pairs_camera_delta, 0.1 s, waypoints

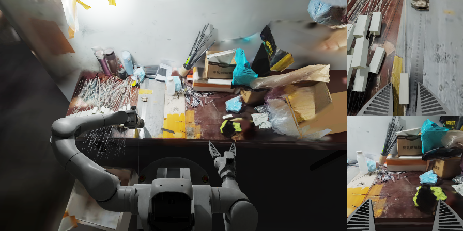R 267 158 1180, 4 -59 80, 100 4 -2, 119. L -235 65 1415, -3 16 99, 100 -8 4, 44. Camera 1275, 0 -51 -86

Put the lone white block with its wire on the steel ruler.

L: position x=-1 y=+1 z=+1 rotation rx=-0.4 ry=-0.1 rz=+0.1 grip=-35
